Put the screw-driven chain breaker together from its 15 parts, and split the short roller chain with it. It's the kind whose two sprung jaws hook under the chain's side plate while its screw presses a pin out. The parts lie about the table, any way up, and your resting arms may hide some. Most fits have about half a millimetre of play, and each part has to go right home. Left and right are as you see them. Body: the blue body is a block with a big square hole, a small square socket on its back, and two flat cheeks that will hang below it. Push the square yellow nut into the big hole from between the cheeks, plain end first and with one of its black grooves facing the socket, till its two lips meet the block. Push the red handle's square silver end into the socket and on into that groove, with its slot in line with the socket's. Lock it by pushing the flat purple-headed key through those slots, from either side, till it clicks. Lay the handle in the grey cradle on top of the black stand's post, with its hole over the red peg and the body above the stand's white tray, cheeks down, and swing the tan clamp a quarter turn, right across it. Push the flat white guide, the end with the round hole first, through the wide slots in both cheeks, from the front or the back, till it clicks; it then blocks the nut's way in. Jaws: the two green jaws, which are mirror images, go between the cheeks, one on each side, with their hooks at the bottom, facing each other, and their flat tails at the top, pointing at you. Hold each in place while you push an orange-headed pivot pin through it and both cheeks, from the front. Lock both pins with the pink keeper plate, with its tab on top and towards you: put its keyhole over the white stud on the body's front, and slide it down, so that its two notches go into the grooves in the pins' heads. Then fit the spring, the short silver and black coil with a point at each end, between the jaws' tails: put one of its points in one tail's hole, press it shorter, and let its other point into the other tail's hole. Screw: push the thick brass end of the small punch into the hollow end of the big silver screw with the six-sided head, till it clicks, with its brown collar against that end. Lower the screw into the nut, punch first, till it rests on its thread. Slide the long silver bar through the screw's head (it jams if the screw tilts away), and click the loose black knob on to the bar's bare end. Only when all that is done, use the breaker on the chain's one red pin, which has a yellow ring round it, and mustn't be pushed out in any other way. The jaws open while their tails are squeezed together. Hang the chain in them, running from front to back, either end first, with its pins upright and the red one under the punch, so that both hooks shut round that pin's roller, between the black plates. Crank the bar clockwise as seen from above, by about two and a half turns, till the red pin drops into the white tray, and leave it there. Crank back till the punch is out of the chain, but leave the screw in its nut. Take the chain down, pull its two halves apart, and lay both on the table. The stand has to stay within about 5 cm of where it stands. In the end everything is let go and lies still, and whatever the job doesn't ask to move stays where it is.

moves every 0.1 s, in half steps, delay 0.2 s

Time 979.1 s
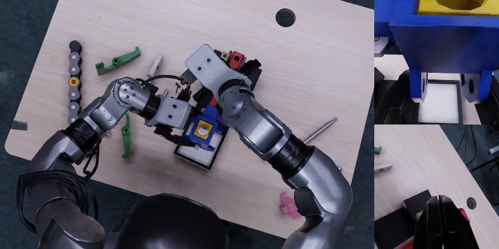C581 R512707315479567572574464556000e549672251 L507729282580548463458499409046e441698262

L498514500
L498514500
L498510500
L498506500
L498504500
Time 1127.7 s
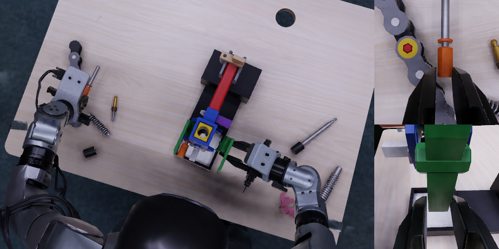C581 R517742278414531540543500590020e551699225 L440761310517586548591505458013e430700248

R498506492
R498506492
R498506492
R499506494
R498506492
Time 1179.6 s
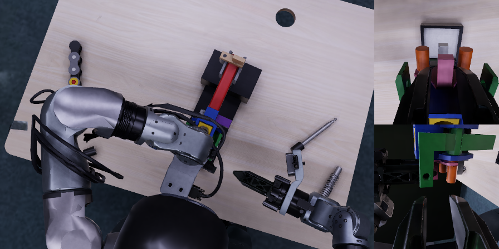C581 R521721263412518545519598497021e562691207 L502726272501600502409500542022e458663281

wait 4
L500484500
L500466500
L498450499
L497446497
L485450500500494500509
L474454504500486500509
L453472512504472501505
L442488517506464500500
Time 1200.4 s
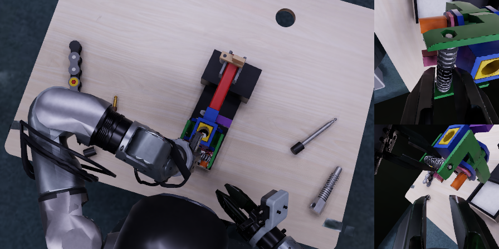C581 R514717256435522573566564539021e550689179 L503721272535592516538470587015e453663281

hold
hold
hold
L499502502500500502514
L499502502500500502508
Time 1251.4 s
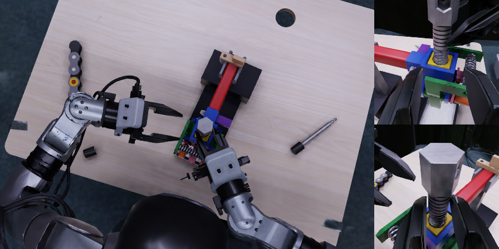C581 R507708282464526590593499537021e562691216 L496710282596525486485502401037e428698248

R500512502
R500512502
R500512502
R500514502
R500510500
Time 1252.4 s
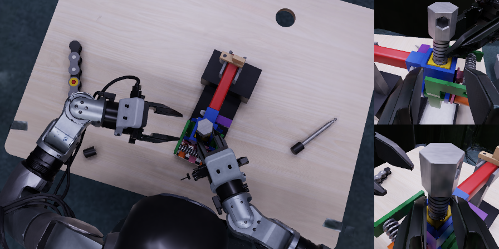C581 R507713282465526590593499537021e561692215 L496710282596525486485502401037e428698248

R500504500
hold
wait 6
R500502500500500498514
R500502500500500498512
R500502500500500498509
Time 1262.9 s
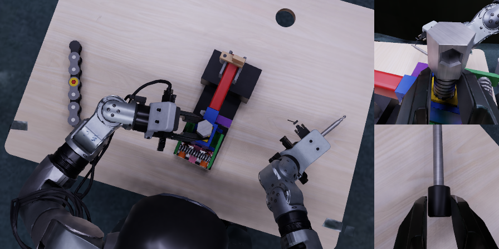C581 R567759279553574543563499423020e550701220 L510713281596523484483502402020e436702252

R520448497508456483490
R524446496508458483490
R518448498510458483490
R518448498510460481490e527464460
R514448499510460481490
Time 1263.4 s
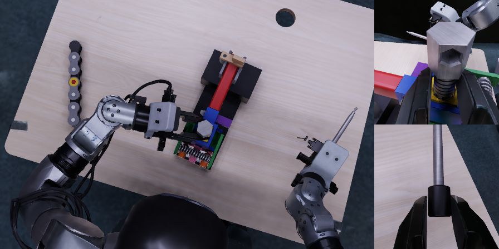C581 R575749275545566560584492446020e561693209 L510713281596523484483502402020e436702252

R516446500510460481490
R516442504512458481490
R511444503512458483490
R509444504512460481490
R507446502512460481490
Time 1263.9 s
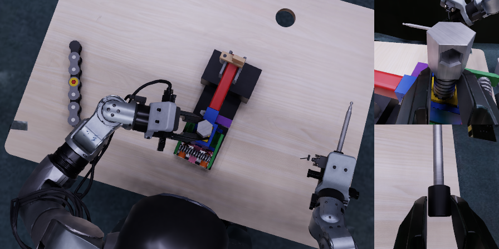C581 R577740272531559575595482474020e566684202 L510713281596523484483502402020e436702252

R501448504512460481490
R503446503513460478490
R498446507514460480490
R499448504511460479490
R495448505511460479490
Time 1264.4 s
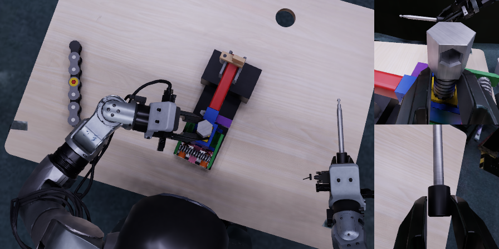C581 R576731271513552585596471503020e569675198 L510713281596523484483502402020e436702252

R493452504511460479490
R489452505511460479490
R487454505509460477490
R483454504509460477490e500484494
R479456505509460477490e501488496
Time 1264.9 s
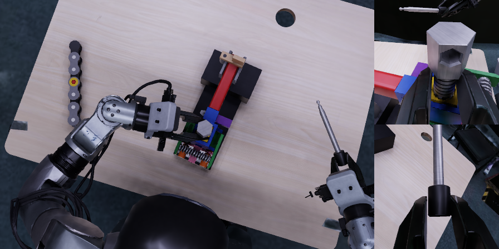C581 R572723271492546588585457530020e570669197 L510713281596523484483502402020e436702252

R478452510513460478490
R476452510511460477490
R472454511511460479490
R468456512511460477490
R462458512511460479490
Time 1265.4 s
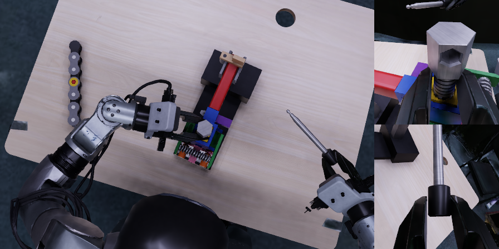C581 R565716271471545584565445552020e571666197 L510713281596523484483502402020e436702252

R462460512511462477490
R454460514511460479490
R452462514509462479490
R470470512507474486490
R474476511505480488490
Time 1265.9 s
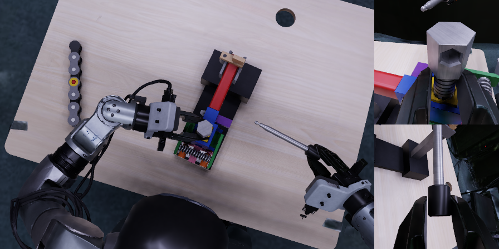C581 R554709273453547575538434565020e571664200 L510713281596523484483502402020e436702252

R476478512508484490490
R472478513508484490490
R481480513506488492490
R489482513507492494490
R493484512505494495490
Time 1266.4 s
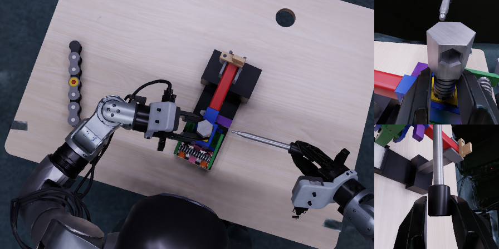C581 R547707273444549567521431569020e572664202 L510713281596523484483502402020e436702252

R495484512505496495490
R495484512505496497490
R494486510505496497490
R495486512505496497490
R494486510505496497490
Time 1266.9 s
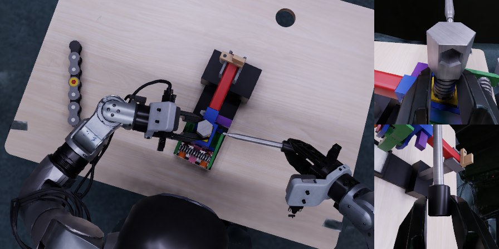C581 R543705274442550564515430569020e572664203 L510713281596523484483502402020e436702252

R497488511505498497490
R500488508
R504488509
R506488509
R508490508
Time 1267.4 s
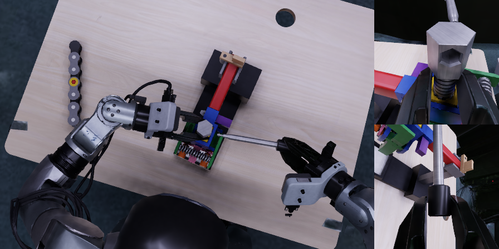C581 R541705275440551562512429569020e572665204 L510713281596523484483502402020e436702252

R508488508
R508488508
R508488508
R508488508
R508488508
R506490509
R506492507
R503496503
R503496503
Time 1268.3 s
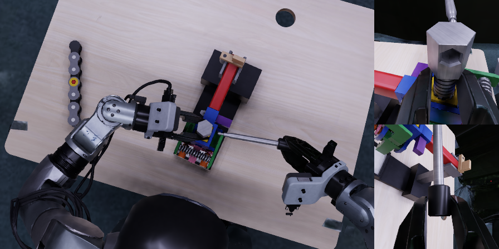C581 R542704275441550563512428568020e572664204 L510713281596523484483502402020e436702252

R503496503
R503498503
R503498503
R500498502
R500496502
R500496502
hold
hold
hold
R500496502
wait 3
R497502503
R493504504
R489506505500498502490
R486508503
R488510501
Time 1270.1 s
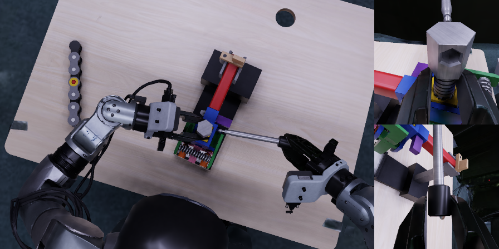C581 R542704276441549564513427568020e572665204 L510713281596523484483502402020e436702252

R492510502
R492506500
R496504499
R498504499
R498504499
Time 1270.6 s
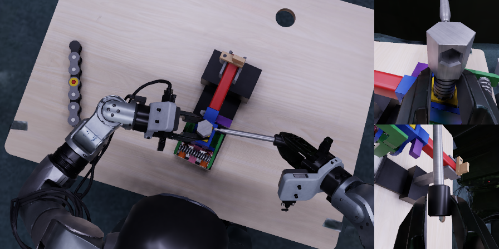C581 R540704277440549564513427567020e572666204 L510713281596523484483502402020e436702252

R498504499
R498504499
R498504499
R498504499
R498504499
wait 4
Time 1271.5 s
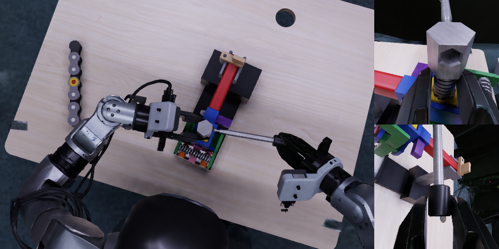C581 R540705277440549563512428568020e572667204 L510713281596523484483502402020e436702252

hold
R500500502500500502490
R496500501
R494500501
R492498502
R490498502
R490498502
R490500502
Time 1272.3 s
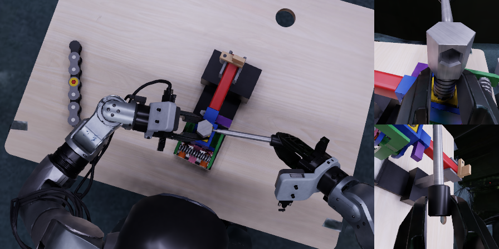C581 R538705277440549563513428568020e572667205 L510713281596523484483502402020e436702252

R488500503
R488500503
R490500502
R494500501
hold
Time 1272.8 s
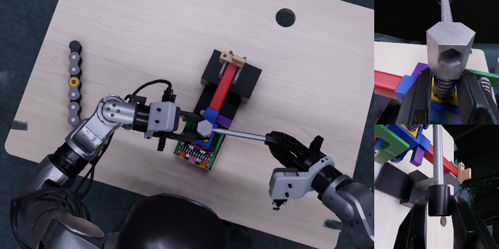C581 R536705277440549563513428568020e572667205 L510713281596523484483502402020e436702252

hold
hold
R496498501
R492498500
R488500501
R490500502
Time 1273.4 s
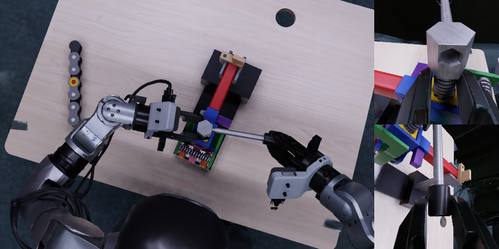C581 R535705278440549563513428568020e572668205 L510713281596523484483502402020e436702252

R490500502
R490500502
R488500501
R490500501
R490500501
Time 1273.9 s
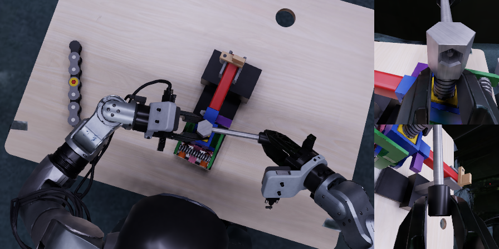C581 R533705278440549563513428568020e572668206 L510713281596523484483502402020e436702252

R488500503
R488500503
R490500502
R490500501
R488500501
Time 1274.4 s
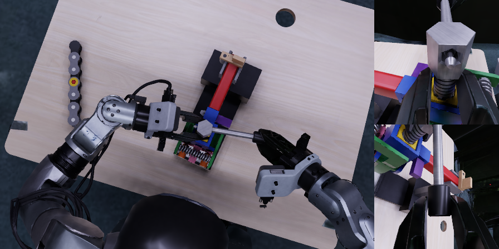C581 R531705278440549563513428568020e572669206 L510713281596523484483502402020e436702252

R488500501
R490500502
R490500502
R488500501
R488500501
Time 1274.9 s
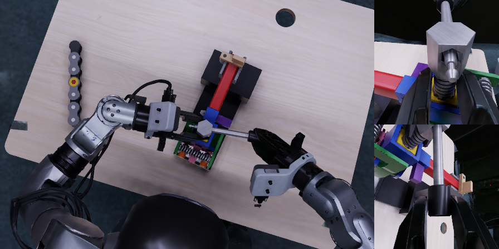C581 R528705279440549563513428568020e572670207 L510713281596523484483502402020e436702252

R490500501
R490500502
R490500502
R488500501
R490500501
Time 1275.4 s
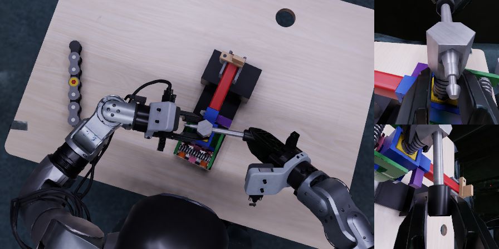C581 R526705279440549563513428568020e572671208 L510713281596523484483502402020e436702252

R490500501
R488500501
R486500501
R488500501
R490498502
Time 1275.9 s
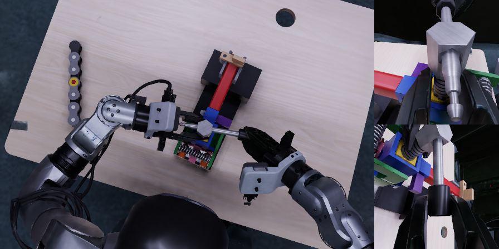C581 R524705280440549563513428568020e571672209 L510713281596523484483502402020e436702252

R488498503
R486500501
R490500501
R490500501
R486498501
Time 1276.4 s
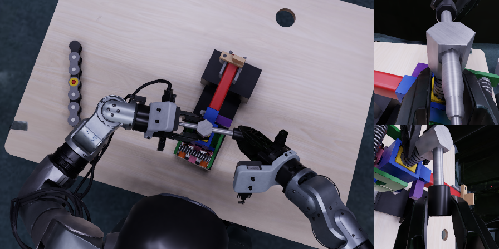C581 R522705280440549563513428568020e571673210 L510713281596523484483502401020e436702252

R500500500 L500500500
R500500500500500500490 L500500500
hold
hold
hold
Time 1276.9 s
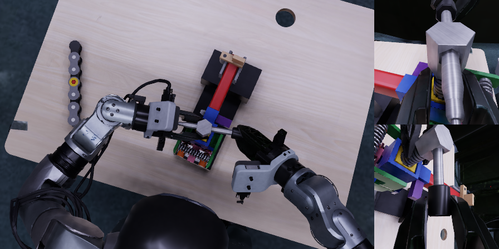C581 R521705280440549563513428568020e571674210 L509713281596523484483502401020e435702252

hold
R498502500501498504490
R496504501502498508490 L502500500
R494502501503494505490
R500500500500500500490 L500500500
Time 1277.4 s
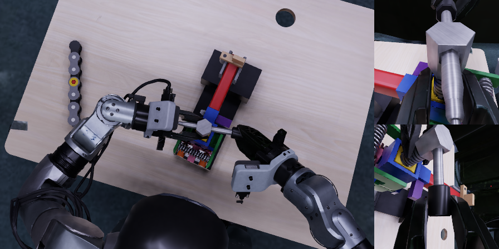C581 R521705280440549563513428568020e571674210 L509713281596523484483502402020e436702252

R500500500500500500490
R500500498
hold
hold
R500502498500500506490
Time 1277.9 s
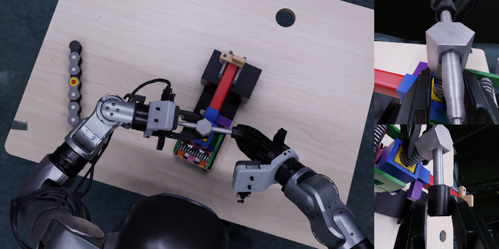C581 R521705281439548563513427567020e571674210 L509713281596523484483502402020e436702252

R497504497501500510490 L501502498
R496502501500496506490
R493498504500492500490
R492496502499494494490
R500500500500500500490 L500500500
R500500500500500500490
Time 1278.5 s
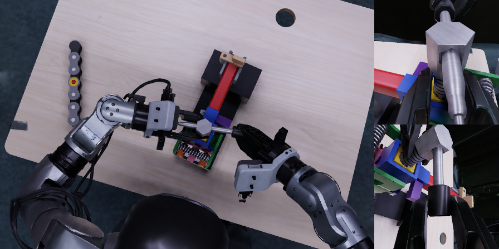C581 R522705281438547562512427567020e571675210 L509713281596523484483502401020e436702252

hold
hold
hold
hold
R498502499501502506490
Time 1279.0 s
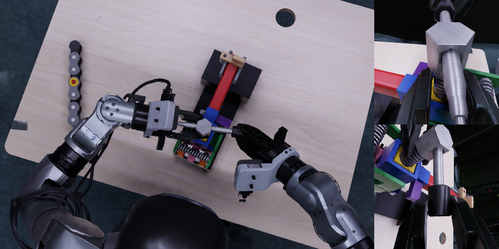C581 R521705281438548562511427567020e571674211 L509713282596523484483502401020e436702252

R495506497502504510490 L501502498
R496502501501500506490
R500500500500500500490 L500500500
hold
R501500498
hold
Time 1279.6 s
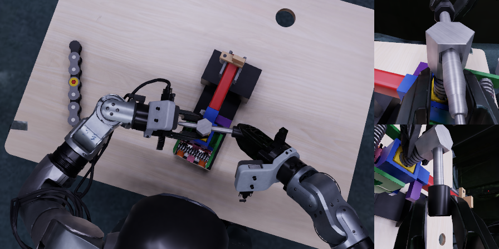C581 R522705281437546563513426566020e571675210 L509713282596523484483502401020e436702252

hold
R500504498500502506490
R499508496501504510490 L501502498
R497508497501504510490
R496504501499498504490
R495500503498492499490
